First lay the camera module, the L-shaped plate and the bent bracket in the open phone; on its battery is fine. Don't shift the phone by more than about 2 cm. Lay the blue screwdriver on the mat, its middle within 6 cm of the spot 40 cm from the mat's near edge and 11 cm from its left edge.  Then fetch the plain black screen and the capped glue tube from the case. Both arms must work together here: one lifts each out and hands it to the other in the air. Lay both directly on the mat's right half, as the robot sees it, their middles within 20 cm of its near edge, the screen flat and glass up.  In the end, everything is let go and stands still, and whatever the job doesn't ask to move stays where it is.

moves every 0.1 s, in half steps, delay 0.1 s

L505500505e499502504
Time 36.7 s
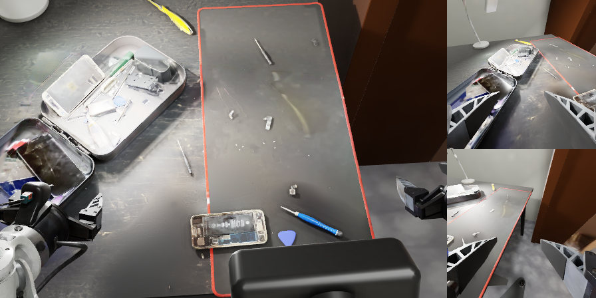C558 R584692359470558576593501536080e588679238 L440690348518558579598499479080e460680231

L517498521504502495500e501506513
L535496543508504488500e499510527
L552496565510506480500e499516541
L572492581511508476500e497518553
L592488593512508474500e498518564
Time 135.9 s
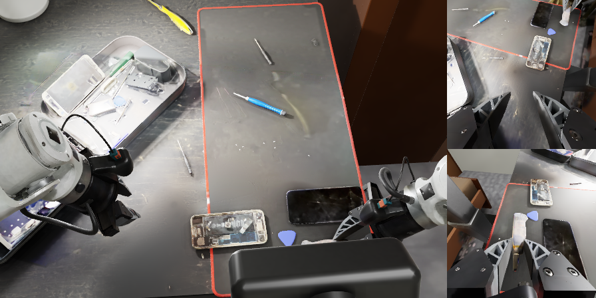C558 R552717336436576490484500599019e636631287 L462695345539591516539499408041e400605272

R507508498 L495498496
R506510500 L495498496
R504510499 L493498496
R502510499 L493498496
R501510498 L495498496
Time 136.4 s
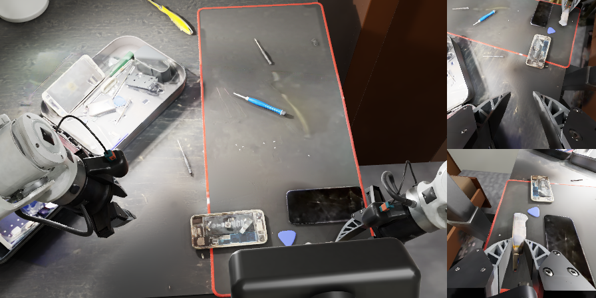C558 R553718335436576490485500599019e636631287 L461695344539591516539499408041e400606270

R501510498 L495498496
R500510500 L495498496
R500506500 L497500497
R498506499 L497500497
R498508499 L493498496
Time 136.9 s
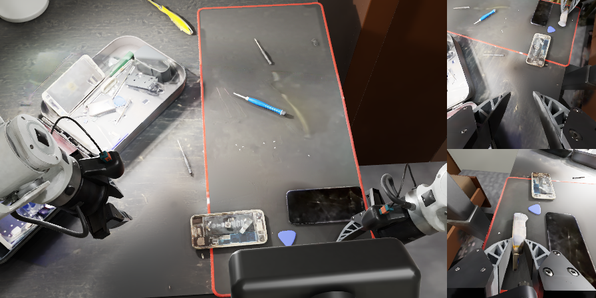C558 R553721335436577490485500599019e636632287 L459695343539591516539499408041e399607268

R498508499 L495498496
R500504500
hold
hold
hold
R500502500500502500517
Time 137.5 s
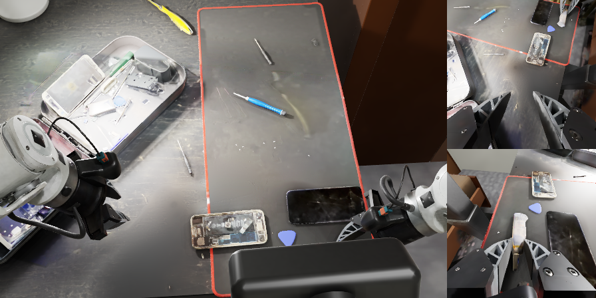C558 R553722335436576490485500599019e635632287 L459694343539591516540499408041e399608267

R500502500500502500517
R501500498500500500511
hold
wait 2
R500486500
R502472501
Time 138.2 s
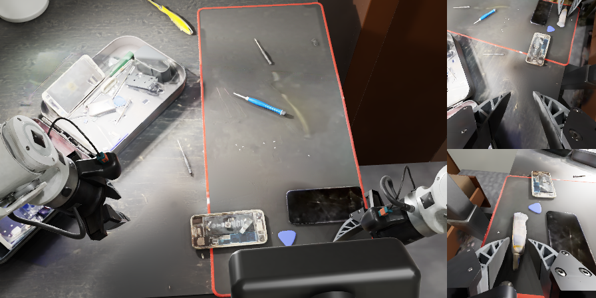C558 R553721334436576490485500599034e636631286 L459694343539591516540499408041e399608267

R513440506
R523416509
R520444510
R510482509
R501496502
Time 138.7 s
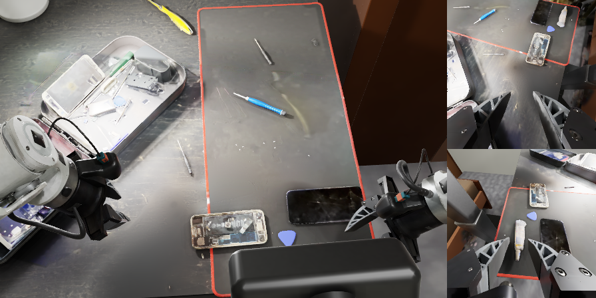C558 R556709335436576490485500599034e638625283 L459694343539591516540499408041e399608267

hold
hold
hold
hold
hold
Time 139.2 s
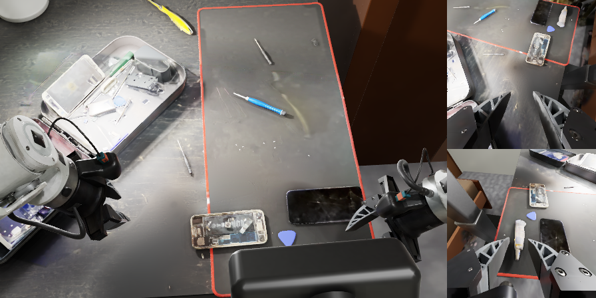C558 R556709335436576490485500599034e638625283 L459694343539591516540499408041e399608267

hold
hold
hold
hold
hold
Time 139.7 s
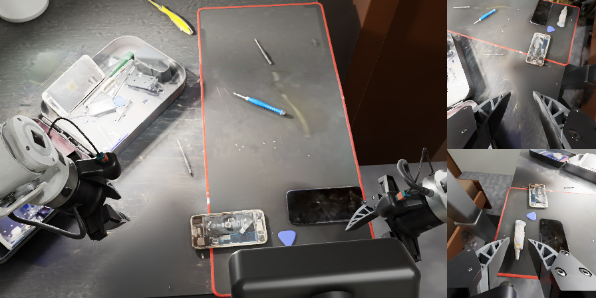C558 R556709335436576490485500599034e638625283 L459694343539591516540499408041e399608267

hold
hold
hold
hold
hold
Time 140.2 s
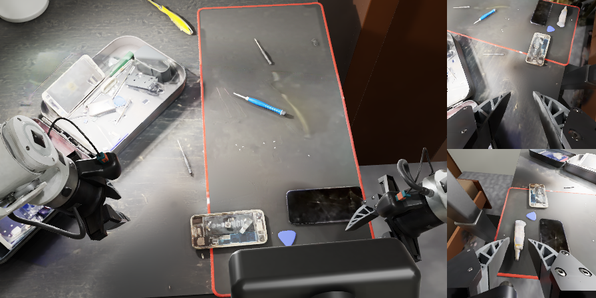C558 R556709335436576490485500599034e638625283 L459694343539591516540499408041e399608267

done
